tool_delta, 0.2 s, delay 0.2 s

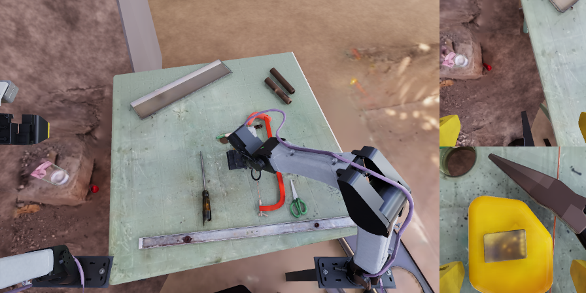R 91 752 377, -7 88 47, 99 -1 17, 82. L -458 469 306, -1 88 48, 100 1 -1, 94. Camera 782, 0 87 49, 100 0 0

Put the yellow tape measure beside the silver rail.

R510495504502503500501 L500500500500500500500
